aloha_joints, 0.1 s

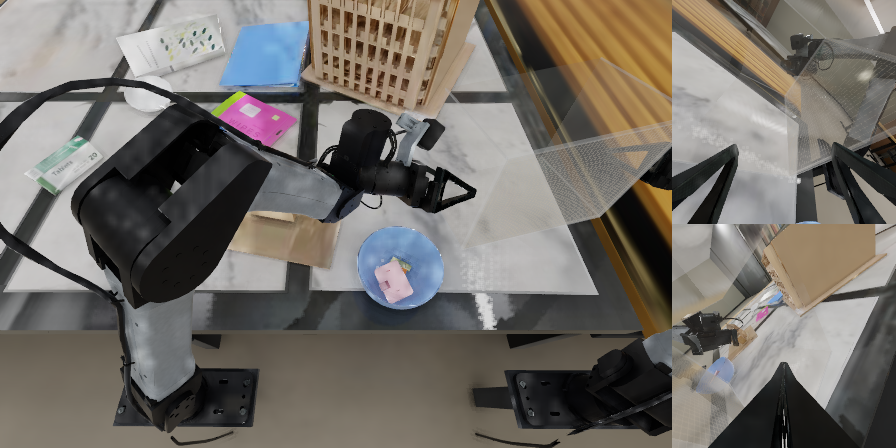R joints -40 125 91 -82 -76 -83, 380 -418 151, 55 81 -22, 63 -57 -53, 0. L joints -40 118 64 37 46 -28, 317 -119 141, 4 -98 -19, -76 -15 63, 98. Camera 2 77 556, 50 0 -87, 0 -100 0
[-0.701, 2.057, 1.120, 0.651, 0.812, -0.494, 1.00, -0.705, 2.175, 1.596, -1.423, -1.323, -1.443, 0.00]

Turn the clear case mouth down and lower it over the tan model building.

[-0.672, 1.935, 1.126, 0.658, 0.869, -0.778, 1.00, -0.573, 2.046, 1.595, -1.510, -1.314, -1.108, 0.00]
